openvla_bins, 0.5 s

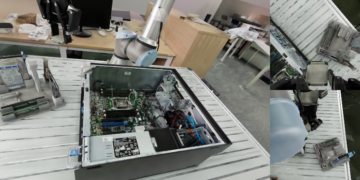R -223 -162 420, -24 74 63, -86 -46 22, 44. Camera 506, 23 -74 -63

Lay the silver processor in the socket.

197 105 120 111 181 174 13
